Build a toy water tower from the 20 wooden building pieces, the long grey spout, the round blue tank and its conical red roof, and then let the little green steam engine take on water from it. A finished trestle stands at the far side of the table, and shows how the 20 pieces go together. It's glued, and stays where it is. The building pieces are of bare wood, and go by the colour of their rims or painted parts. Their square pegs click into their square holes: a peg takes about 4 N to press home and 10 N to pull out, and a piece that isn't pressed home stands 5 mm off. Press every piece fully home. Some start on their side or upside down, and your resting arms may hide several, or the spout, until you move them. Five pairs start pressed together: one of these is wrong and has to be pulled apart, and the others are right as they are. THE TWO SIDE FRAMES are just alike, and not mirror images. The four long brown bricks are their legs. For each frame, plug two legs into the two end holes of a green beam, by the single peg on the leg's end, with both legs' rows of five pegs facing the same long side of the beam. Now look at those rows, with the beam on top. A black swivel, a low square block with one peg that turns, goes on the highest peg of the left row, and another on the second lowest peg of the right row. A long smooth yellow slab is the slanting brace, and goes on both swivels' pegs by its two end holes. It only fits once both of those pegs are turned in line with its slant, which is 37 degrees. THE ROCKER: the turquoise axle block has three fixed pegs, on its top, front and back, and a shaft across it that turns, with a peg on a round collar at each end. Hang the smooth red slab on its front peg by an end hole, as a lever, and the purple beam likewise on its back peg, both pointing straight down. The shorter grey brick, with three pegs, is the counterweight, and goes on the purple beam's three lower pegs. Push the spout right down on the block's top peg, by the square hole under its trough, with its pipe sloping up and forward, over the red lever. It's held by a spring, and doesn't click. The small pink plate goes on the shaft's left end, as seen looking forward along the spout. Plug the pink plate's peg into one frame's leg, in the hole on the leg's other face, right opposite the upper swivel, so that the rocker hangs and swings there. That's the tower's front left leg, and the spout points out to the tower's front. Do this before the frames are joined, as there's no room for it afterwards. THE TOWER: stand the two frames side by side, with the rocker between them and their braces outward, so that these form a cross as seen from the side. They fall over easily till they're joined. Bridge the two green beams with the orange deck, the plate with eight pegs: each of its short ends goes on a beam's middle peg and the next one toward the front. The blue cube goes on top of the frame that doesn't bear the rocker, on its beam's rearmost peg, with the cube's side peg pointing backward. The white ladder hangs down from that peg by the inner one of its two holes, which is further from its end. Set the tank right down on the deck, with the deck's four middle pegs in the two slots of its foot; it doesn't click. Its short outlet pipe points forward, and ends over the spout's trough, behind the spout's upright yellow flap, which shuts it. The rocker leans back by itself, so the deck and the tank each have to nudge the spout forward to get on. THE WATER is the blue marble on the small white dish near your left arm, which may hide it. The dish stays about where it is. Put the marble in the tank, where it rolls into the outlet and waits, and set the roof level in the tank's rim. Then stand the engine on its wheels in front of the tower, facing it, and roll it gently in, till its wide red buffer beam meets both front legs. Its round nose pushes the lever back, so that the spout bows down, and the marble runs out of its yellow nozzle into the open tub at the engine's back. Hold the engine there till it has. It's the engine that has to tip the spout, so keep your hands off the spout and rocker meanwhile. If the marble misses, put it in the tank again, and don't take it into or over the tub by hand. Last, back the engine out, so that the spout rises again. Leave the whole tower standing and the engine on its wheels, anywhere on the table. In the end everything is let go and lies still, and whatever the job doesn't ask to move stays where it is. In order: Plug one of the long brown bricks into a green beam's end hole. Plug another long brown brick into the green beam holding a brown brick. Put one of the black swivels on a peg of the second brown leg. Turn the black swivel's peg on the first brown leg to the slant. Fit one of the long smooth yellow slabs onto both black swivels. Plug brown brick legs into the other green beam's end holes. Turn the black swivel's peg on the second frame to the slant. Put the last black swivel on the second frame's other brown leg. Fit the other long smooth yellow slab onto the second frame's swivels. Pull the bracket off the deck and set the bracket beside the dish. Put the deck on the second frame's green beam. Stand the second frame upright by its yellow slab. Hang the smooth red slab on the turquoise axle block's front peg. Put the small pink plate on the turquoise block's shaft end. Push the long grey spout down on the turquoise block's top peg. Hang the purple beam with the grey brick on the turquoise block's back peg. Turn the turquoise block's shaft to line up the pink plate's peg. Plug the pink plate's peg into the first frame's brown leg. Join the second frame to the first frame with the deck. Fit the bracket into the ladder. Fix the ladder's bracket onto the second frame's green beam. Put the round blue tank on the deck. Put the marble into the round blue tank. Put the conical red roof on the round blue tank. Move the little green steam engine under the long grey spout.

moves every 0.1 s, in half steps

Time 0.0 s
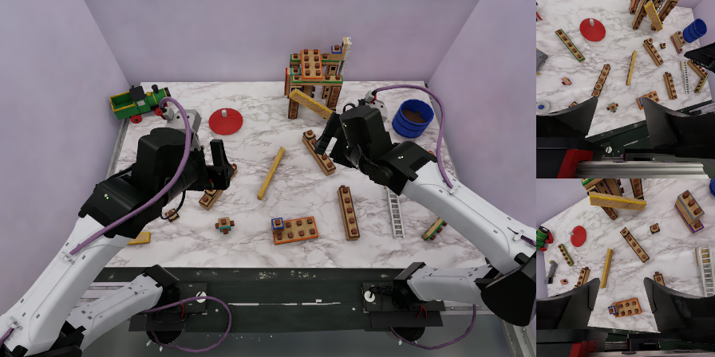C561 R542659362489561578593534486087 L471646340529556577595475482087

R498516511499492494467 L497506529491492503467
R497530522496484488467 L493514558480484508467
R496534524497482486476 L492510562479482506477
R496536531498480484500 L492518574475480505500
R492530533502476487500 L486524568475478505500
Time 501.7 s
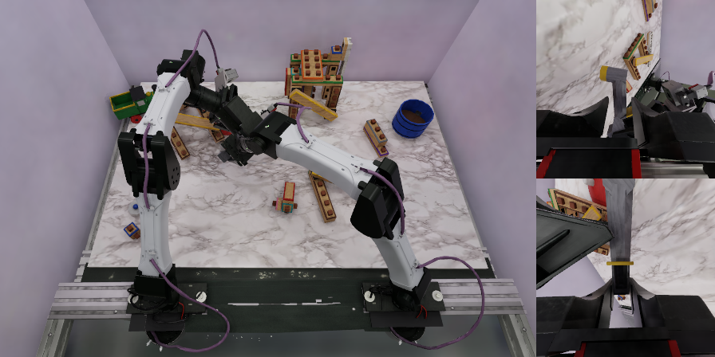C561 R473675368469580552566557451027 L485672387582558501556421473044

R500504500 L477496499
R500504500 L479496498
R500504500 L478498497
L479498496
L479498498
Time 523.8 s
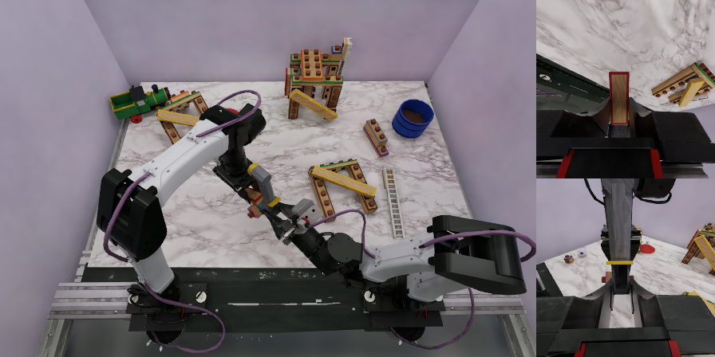C561 R501669326431490572572498569027 L491680337508599494570499571031

R508542503498500482490 L507488486494502494490
R509544504497502479490 L506488487494502494490
R512548503497502479490 L506488487494502494490
R509542504498502482490 L507488486494502494490
R508536503498500484490 L510488485494502494490
R505530503499500487490 L511490483494502494490
R505526503498500489490 L512492482493502493490
R504530501497500486490 L512492486493502493490
R502534497497498486490 L509492489494500494490
R502534497497498486490 L509492489494500494490
R504534498497498486490 L511492488494500494490
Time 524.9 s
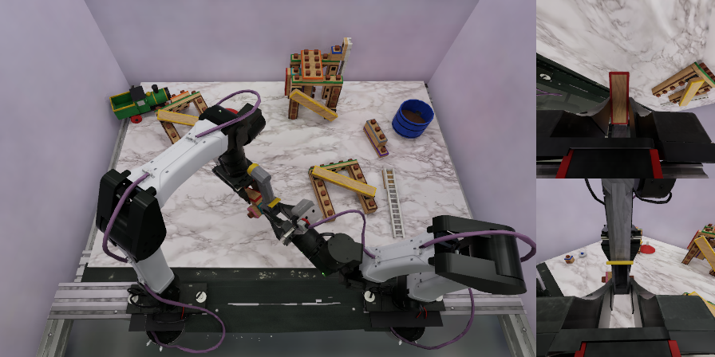C561 R501669326431490572572498569027 L491680337508599494570499571031

R503534499497498486490 L512492489494500494490
R504534501497500486490 L511492491494500494490
R504534501497500486490 L511492491494500494490
R504534501497500486490 L511492491494500494490
R504534501497500486490 L511494491496500492490
R504532501497500486490 L510494492496500492490
R504532501497500486490 L509494494496500495490
R504532501497500486490 L509494494496500495490
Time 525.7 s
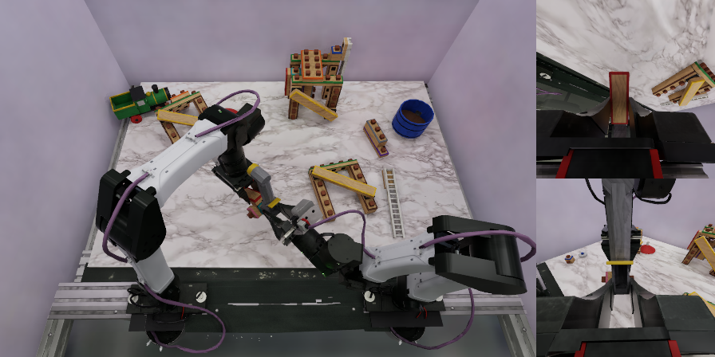C561 R501669326431490571572498569027 L491679336509599493570499572031

R507550507494500477490 L524482475490504486490
R508568513489498469490 L536470457484506480490
R514588514484498463490 L540462450484508477490
R519612518479496460490 L550452439478508471490
R517608514478498457490 L548454438478508471490
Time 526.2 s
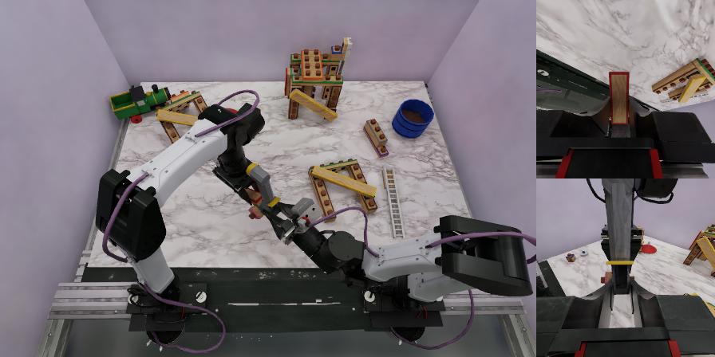C561 R501668326429491570570498571027 L492679336511599491569499572031

R516604508479502452490 L548456438478510471490
R514602504484508451490 L549456437478510471490
R512602503492510451490 L549456437480510472490
R511604505497510457490 L548456438480512472490
R513602506501508462490 L550458439480510472490
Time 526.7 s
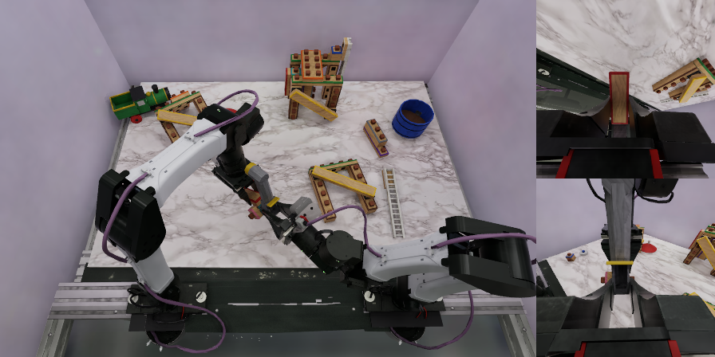C561 R501668325430492571571497570027 L491679335511599490570499572031

R517606511498504467490 L549458441480510472490
R522608514492500468490 L551458441480508472490
R523602513488500463490 L554456437478508471490
R522598510484502456490 L555456438478508471490
R516582508487502462490 L541468453486506478490
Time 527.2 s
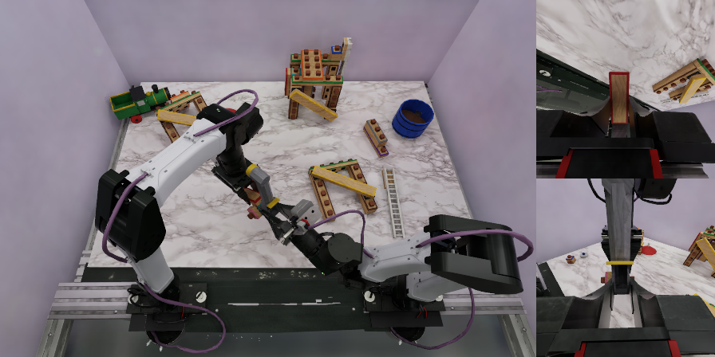C561 R500669326430489570571498570027 L491679336511599491570499572031

R512570508488502468490 L530476465489506483490
R506560509491500474490 L521484476494504491490
R502552508492500480490 L516490484496504495490
R502544508492500483490 L511494488499504497490
R500540507493500486490 L508496491501504498490
R500534507493500486490 L505498496502502501490
R498528506493500488490 L501502498503502502490
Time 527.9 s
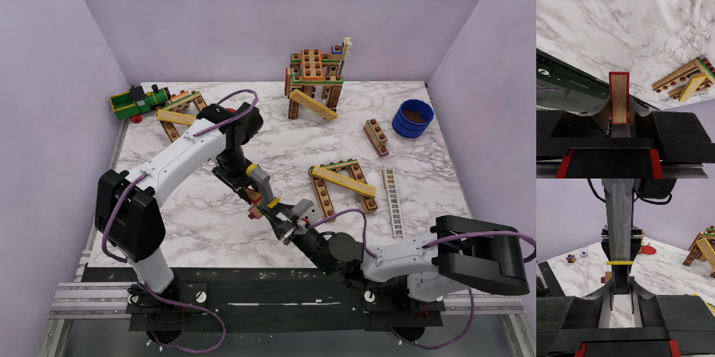C561 R501668325429490570571497571027 L492678335512599490570499572031

R498522506494500491490 L498504503504502505490
R498518506494500494490 L496508507507502507490
R497512505495500497490 L491510511508502510490
R497512505 L492510512508502510490
R497512505 L492510512508502510490
R497516505496500495490 L492510512508502510490
R498516506496500495490 L491510511508502510490
R498516506496500495490 L491510511508502510490
R497514505495500497490 L492510512508502510490
R498514506495500497490 L493508510507500507490
R498512506 L493508510506500506490
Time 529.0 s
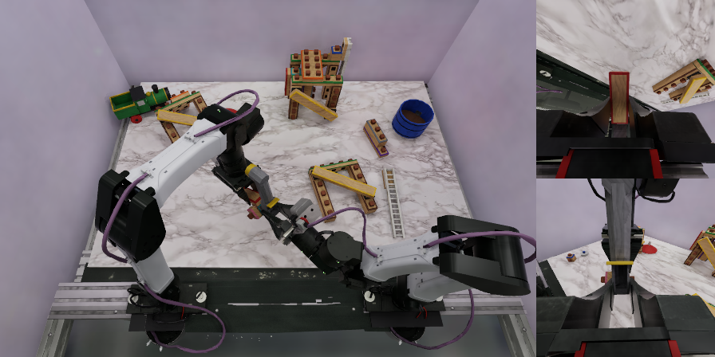C561 R500669326429491570570498571027 L491679336510599492570499572031

R499510504 L494506508504500505490
R499508502 L498506506
R500508500 L499504504
R502506501 L499504504
R502506501 L499504504
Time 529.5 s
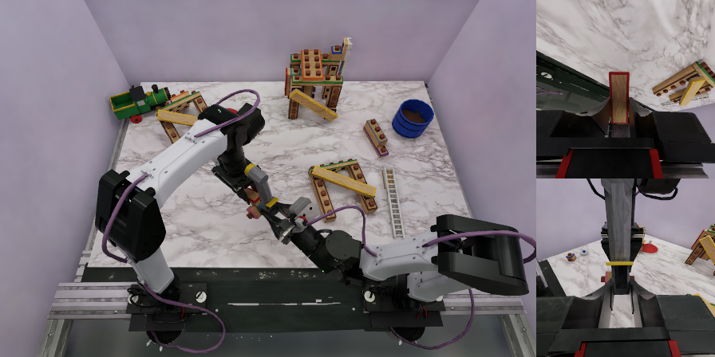C561 R500669326429492570570498571027 L491679336508599493570499572031

R503504499 L501502503
R503504499
R503504499499500497518
R501504498499500497518
R503504499501500498517
R501478498503500509500 L498506503
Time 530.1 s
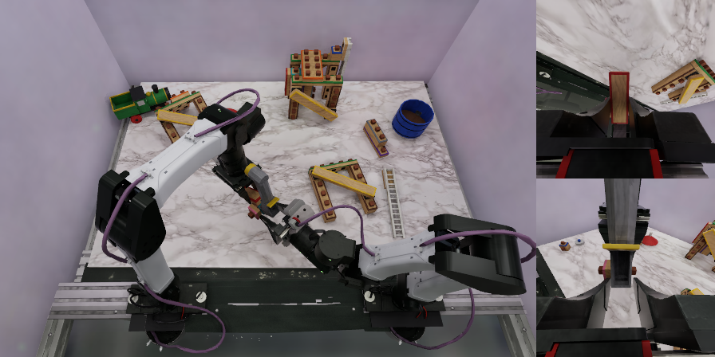C561 R501676326429501570570493571044 L491678336510599493570498571031

R498458499505500518500 L494508501
R498456499506500521500 L493508503
R498456499507500519500 L493508503
R498458499505500518500 L493508503
R498464499504500515500 L493508503
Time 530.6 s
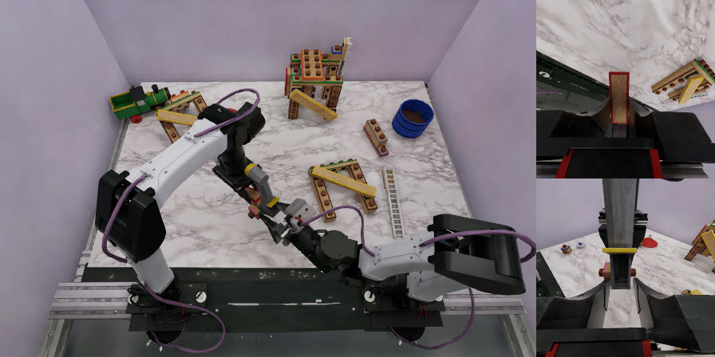C561 R501673326429497570570495571044 L491678336510599493570498571031

R500472500502500511500 L493508503
R500480500502500508500 L494508501
R500490500 L497506501
L497506501
L497506501
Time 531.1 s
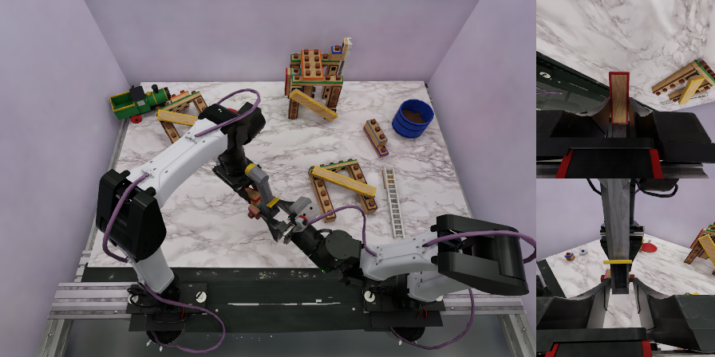C561 R501670326429493570571498571044 L491679336509599493570499571031

R500506500 L497504501
R500504500
R500506500
R498504499
R498504499
R500504500
R500504500
R500504500
R498504499
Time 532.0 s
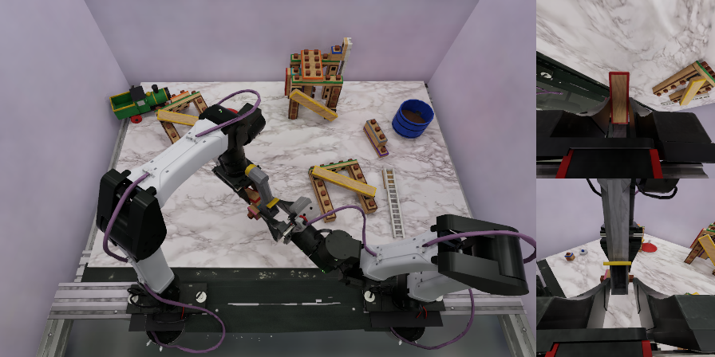C561 R501670326429493570571498571044 L491679336509599492570499571031

R500504500
hold
hold
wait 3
R510496492
R517496485
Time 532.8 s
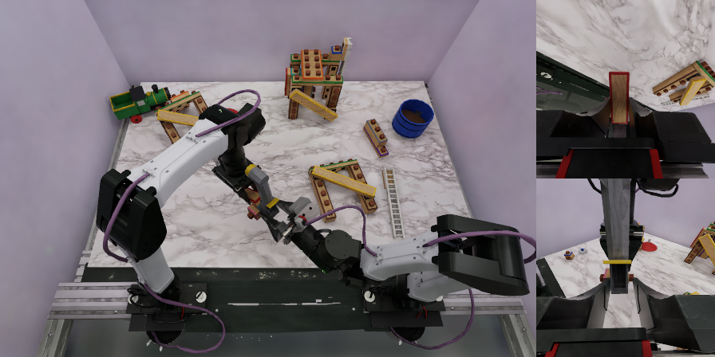C561 R501670326429493570571497571044 L491679336508599492570499571031

R523494479
R525496473
R523500472
R525504473
R523506477
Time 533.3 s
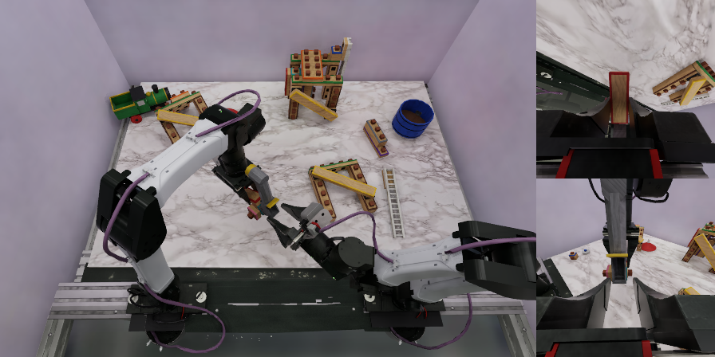C561 R506668322429492570570499571044 L491679336508599492570499571031

R523508477
R535500483501504496509
R549492487502504494509
R559488508502506487507
R561494524502508479500
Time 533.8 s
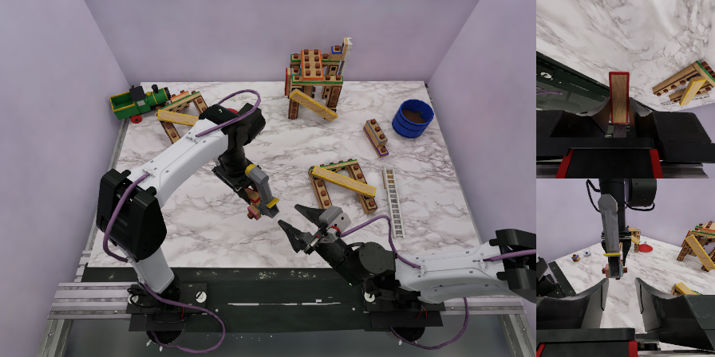C561 R514662319431489571571502570052 L491679336508599492570499571031

R541520554500512464500
R522546575498516448500
R497548558496508452500
R488536557494504455500
R492526562493504460500
